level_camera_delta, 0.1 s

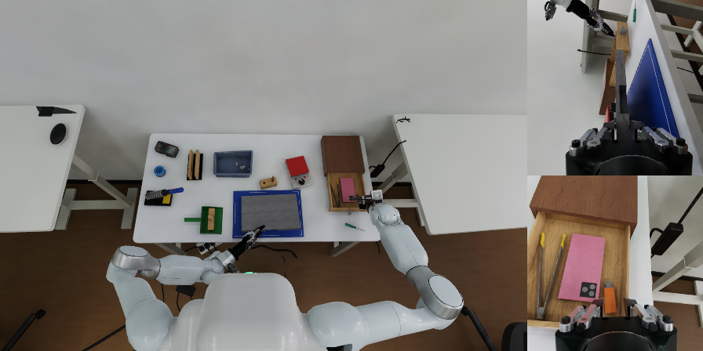R 500 1312 452, 7 86 51, 99 -14 9, 30. L 16 1313 314, 72 13 68, 2 98 -21, 18. Camera 1375, 1 91 40, 100 -2 0

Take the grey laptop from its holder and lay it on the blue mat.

R500500500500500500499 L498516497502500504498
